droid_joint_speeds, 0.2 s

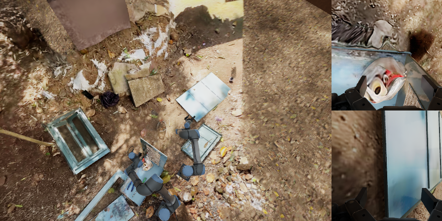R joints -143 -175 -71 20 61 -50, 283 -1059 49, -2 -77 -63, -26 -61 75, 87. L joints -105 -132 -88 -54 83 -20, 596 -80 262, -11 -10 -99, 9 -99 9, 87. Camera 129 15 2518, 22 -35 -91, -85 -53 0

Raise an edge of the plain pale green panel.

[0.08, -0.07, 0.04, 0.04, -0.33, -0.05, 0.16, 0.00, 0.00, 0.00, 0.00, 0.00, 0.00, 0.00]
